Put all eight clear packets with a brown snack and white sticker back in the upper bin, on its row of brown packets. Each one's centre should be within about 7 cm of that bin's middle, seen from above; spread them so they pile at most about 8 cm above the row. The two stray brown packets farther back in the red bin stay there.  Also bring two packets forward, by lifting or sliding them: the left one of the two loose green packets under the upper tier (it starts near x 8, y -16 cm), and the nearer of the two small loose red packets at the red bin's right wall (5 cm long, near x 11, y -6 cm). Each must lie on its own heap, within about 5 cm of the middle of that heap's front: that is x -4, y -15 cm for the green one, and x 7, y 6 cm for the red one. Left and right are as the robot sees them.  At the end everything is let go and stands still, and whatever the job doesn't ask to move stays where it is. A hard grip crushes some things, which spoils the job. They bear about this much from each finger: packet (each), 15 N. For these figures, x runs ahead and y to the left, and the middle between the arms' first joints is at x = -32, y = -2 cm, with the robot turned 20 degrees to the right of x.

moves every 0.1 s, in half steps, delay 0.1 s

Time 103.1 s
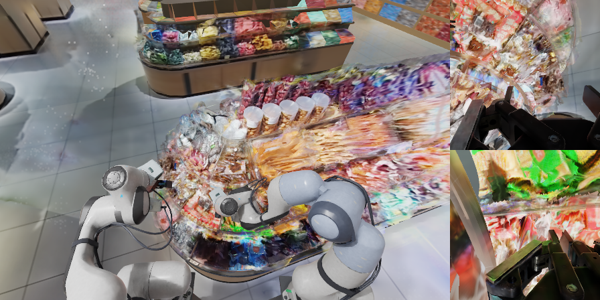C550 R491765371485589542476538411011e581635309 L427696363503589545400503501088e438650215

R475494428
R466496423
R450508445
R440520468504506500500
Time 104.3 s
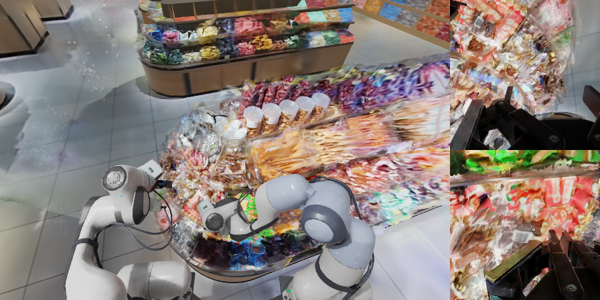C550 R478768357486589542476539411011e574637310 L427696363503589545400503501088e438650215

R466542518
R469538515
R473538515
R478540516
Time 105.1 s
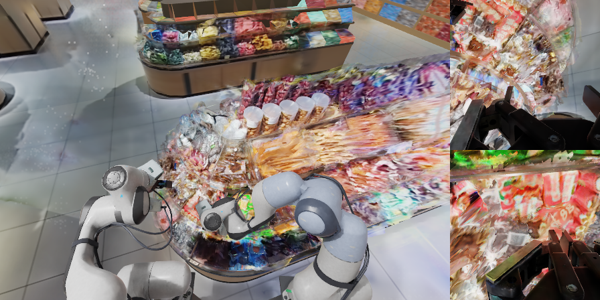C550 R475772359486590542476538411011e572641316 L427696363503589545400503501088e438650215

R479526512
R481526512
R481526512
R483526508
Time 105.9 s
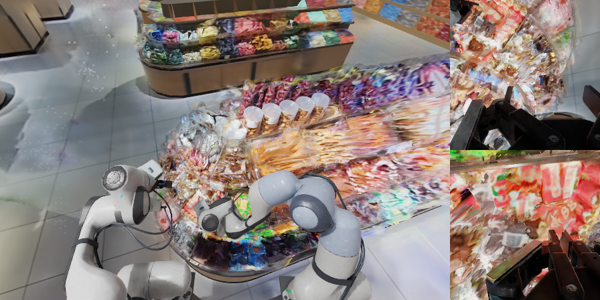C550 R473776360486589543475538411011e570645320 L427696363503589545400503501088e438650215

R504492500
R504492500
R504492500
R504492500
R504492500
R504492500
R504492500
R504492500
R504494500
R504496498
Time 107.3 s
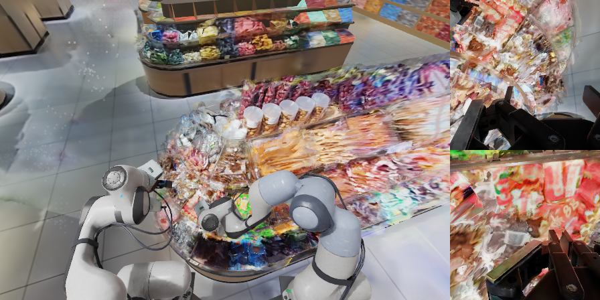C550 R473776361486589543475539411011e570644319 L427696363503589545400503501088e438650215

hold
hold
hold
hold
R500500500498500502513
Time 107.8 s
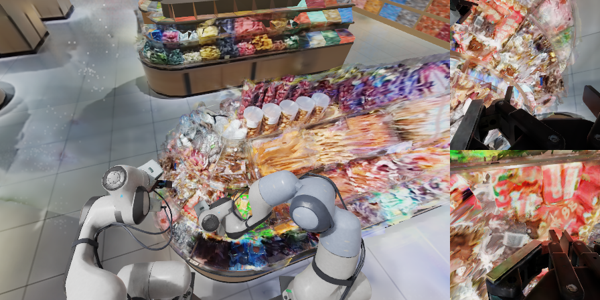C550 R473776360486589543475539411011e570644319 L427696363503589545400503501088e438650215

R500500500498500502513
R500502500500500500512
R500504498
R497506490
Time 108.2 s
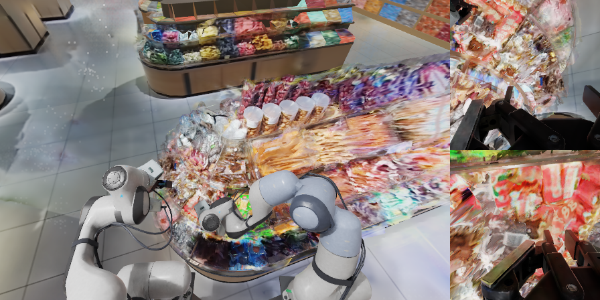C550 R473776360485589543475538411024e570644319 L427696363503589545400503501088e438650215

R496506484
R494508481
R492508479
R489498475
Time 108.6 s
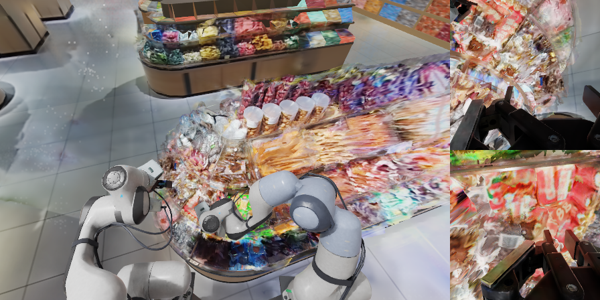C550 R473777358485590542475538411024e570644319 L427696363503589545400503501088e438650215

R487490473
R489464473
R491442475
R495424474
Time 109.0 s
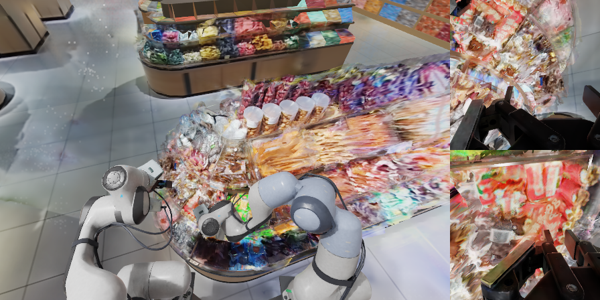C550 R471775354484589542475537410024e570643317 L427696363503589545400503501088e438650215

R500414476
R507436485
R511462493
R512486499
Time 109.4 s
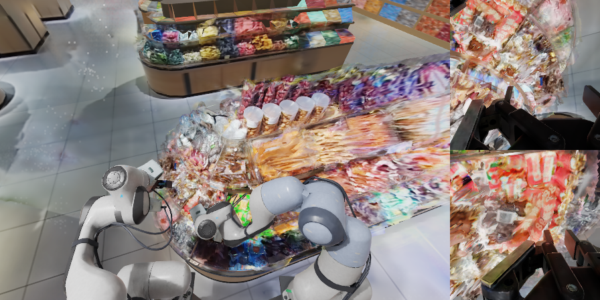C550 R469764351484588544474539412024e571637309 L427696363503589545400503501088e438650215

R508500499
R502502500494498499500
R498500500494498499500
R496498498
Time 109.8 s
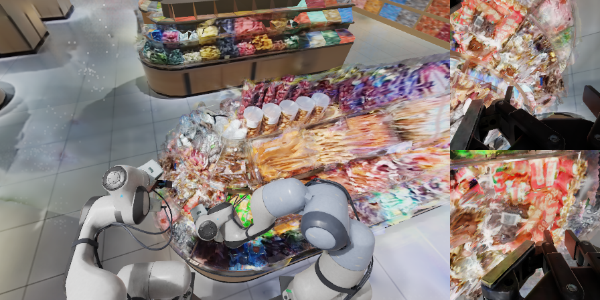C550 R471763351485588544475540412024e571635307 L427696363503589545400503501088e438650215

R494498499
R494498499
R494498501
R494498501
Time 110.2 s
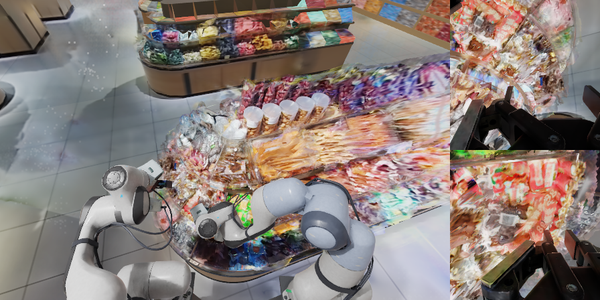C550 R471763350485589543476539411024e572635307 L427696363503589545400503501088e438650215

R494498503
R496498502
hold
hold
hold
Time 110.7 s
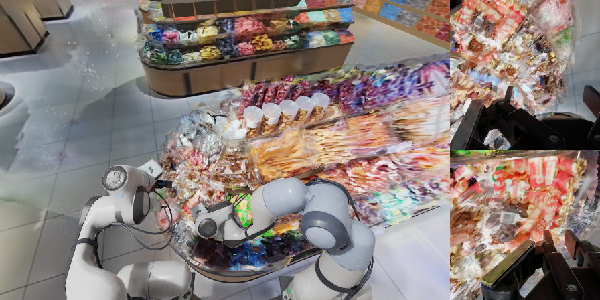C550 R471763350485589543476539411024e572635307 L427696363503589545400503501088e438650215

hold
R518480498498508502540
R536456498496514504540
R554432498497520506540
R557440502502516504540
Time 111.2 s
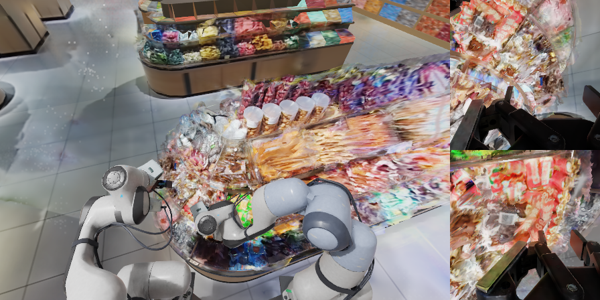C550 R471760350485591539471533410044e573634304 L427696363503589545400503501088e438650215

R571436503508518503537
R576442498506518501524
R566452501508514499510
R575442508512518499500
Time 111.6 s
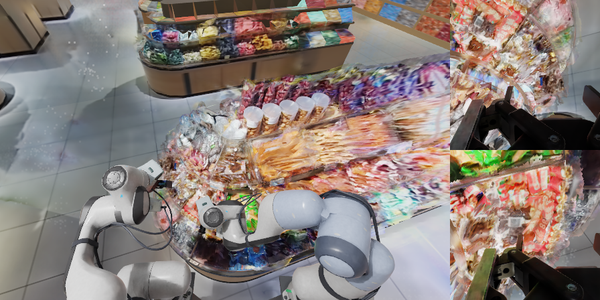C550 R477752349484592535462527411087e575628289 L427696363503589545400503501088e438650215

R561454508512514499500
R567444509510516503500
R571436511509520505500
R579428510507522507500
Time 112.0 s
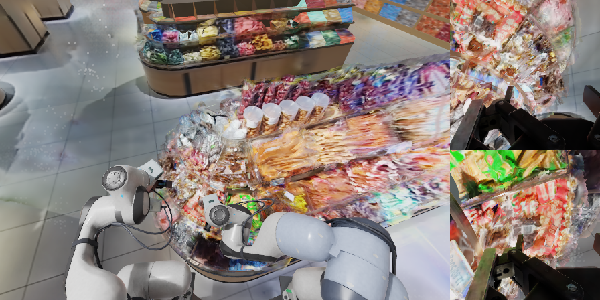C550 R485746350487592537456528415087e573626270 L427696363503589545400503501088e438650215

R563442506507516505500
R571446503504516504500
R581452502502518502500
R593452505498522504500
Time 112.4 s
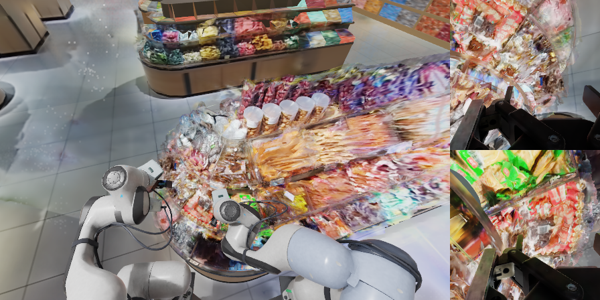C550 R493738352486591539447526419087e578626258 L427696363503589545400503501088e438650215

R574462500500516502500
R578464500498516502500
R582468500498516502500
R593468505496518504500
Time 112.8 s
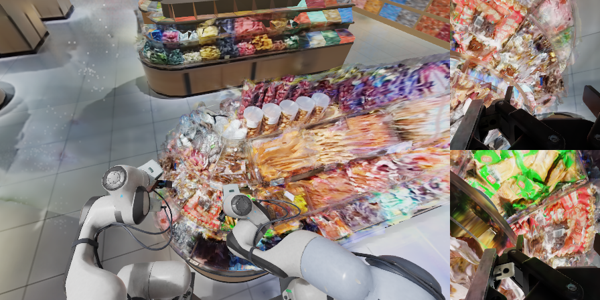C550 R504733355487591539439524424087e582626250 L427696363503589545400503501088e438650215

R574474500498512502500
R576474498496512504500 L528508497502500502500
R580476498496514504500 L556518494504500504500
R591472501494516505500 L581526490506500503500
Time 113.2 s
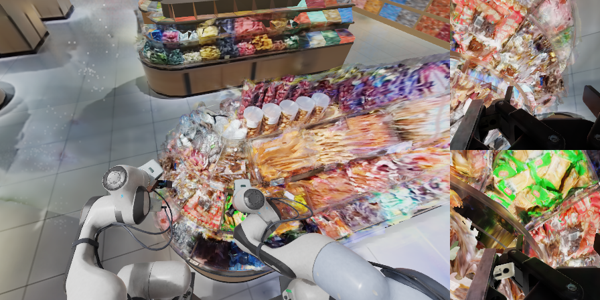C550 R515729358488591539433522429087e586627245 L427696363502589545400502501088e439650215

R572478497496512504500 L573522490506498501500
R572478497494512505500 L577524486508498501500
R576478496494514505500 L579524484510498499500
R586476499495516507500 L591526483512498499500
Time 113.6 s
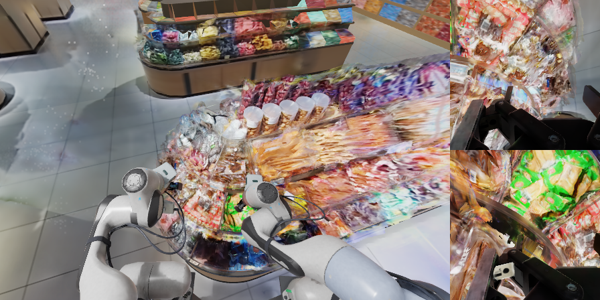C550 R526725362489592539427519434087e590629241 L438699363499589545400498502088e439652214

R568480497494512505500 L571522483510498499500
R572478499494512505500 L571524483510498499500
R579478502494514505500 L575524482512498499500
R591476507494518505500 L585528483512498501500
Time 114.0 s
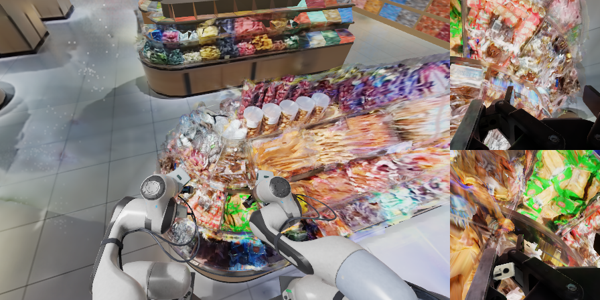C550 R536722364489592537423516439087e593630237 L449703362497588548400496502088e438654212

R575482502496514504500 L567522483510498499500
R577480502496514504500 L569524483510498499500
R579480502494514505500 L571524485510498499500
R591476507492516505500 L581526484510498499500
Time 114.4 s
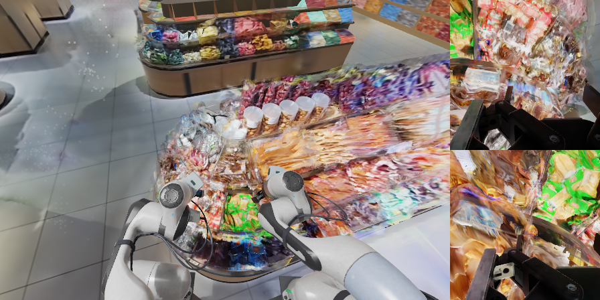C550 R546719367489592537418513445087e594631235 L460706360495586550400493502088e437655211

R573482503494512505500 L563522485510498499500
R573478507494514505500 L565526489508498499500
R575474508494514505500 L569530491508498499500
R586470511492516505500 L580538492508498499500
